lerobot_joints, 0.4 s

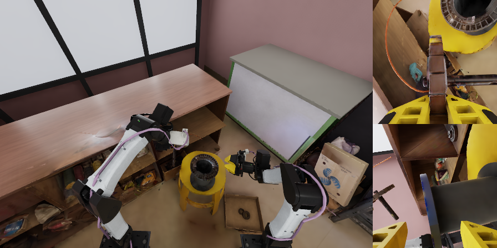R joints -3 107 37 32 -71 60, 348 -172 162, 31 93 -19, -15 -15 -98, 50. L joints -28 98 111 -75 5 66, 341 110 355, 37 -30 -88, -92 4 -40, 12. Camera -79 33 940, 67 2 -74, 3 -100 0
{"right_j1.pos": -3.3, "right_j2.pos": 106.6, "right_j3.pos": 37.3, "right_j4.pos": 32.1, "right_j5.pos": -71.1, "right_j6.pos": 59.7, "right_grip.pos": 53, "left_j1.pos": -28.0, "left_j2.pos": 98.3, "left_j3.pos": 111.1, "left_j4.pos": -74.8, "left_j5.pos": 5.5, "left_j6.pos": 66.3, "left_grip.pos": 13}

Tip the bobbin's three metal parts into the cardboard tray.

{"right_j1.pos": -9.6, "right_j2.pos": 97.9, "right_j3.pos": 42.2, "right_j4.pos": 4.6, "right_j5.pos": -68.9, "right_j6.pos": 41.7, "right_grip.pos": 53, "left_j1.pos": -39.3, "left_j2.pos": 103.0, "left_j3.pos": 112.2, "left_j4.pos": -70.6, "left_j5.pos": -0.2, "left_j6.pos": 54.9, "left_grip.pos": 0}
